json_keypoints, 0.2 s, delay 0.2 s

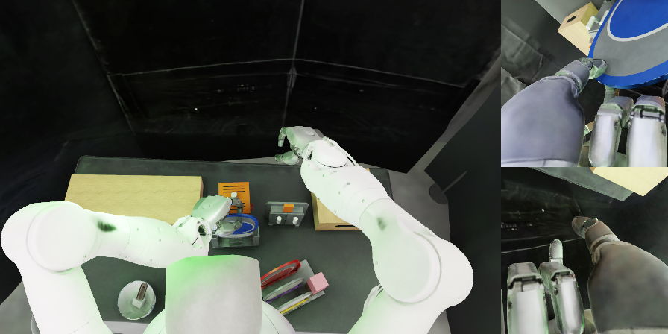R 579 -126 345, 17 38 -91, -97 23 -9, 27, tips -48 -77 198, -45 -111 197, -26 -78 97, -6 -80 91, 13 -86 80. L 411 -24 258, 16 -55 -82, 98 17 8, 4, tips -39 90 189, -40 101 189, -25 78 97, -4 81 92, 15 85 82. Camera 48 -43 1220, 48 0 -88, 4 -100 2
{"right": {"points": [558.7, -171.7, 454.4, 602.0, -131.4, 347.4, 556.7, -120.7, 343.3], "thumb": [-47.5, -76.7, 197.7], "index": [-44.9, -111.1, 196.9], "middle": [-25.6, -77.5, 96.6], "ring": [-5.6, -80.4, 90.5], "little": [12.9, -86.5, 80.4]}, "left": {"points": [392.2, 41.9, 356.8, 423.2, -21.5, 259.1, 399.6, -25.6, 257.1], "thumb": [-39.1, 89.6, 188.9], "index": [-40.4, 101.1, 189.4], "middle": [-24.7, 78.3, 97.3], "ring": [-3.8, 80.6, 92.5], "little": [14.8, 85.5, 81.8]}}

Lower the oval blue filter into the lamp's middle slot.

{"right": {"points": [558.8, -171.8, 454.4, 602.9, -131.7, 347.5, 555.7, -120.5, 343.3], "thumb": [-47.4, -77.0, 197.6], "index": [-44.6, -110.4, 196.7]}, "left": {"points": [392.4, 42.0, 347.7, 421.3, -21.7, 249.8, 401.6, -25.0, 248.2], "thumb": [-39.4, 89.1, 189.2], "index": [-40.5, 101.5, 189.6], "middle": [-24.7, 78.4, 97.3]}}
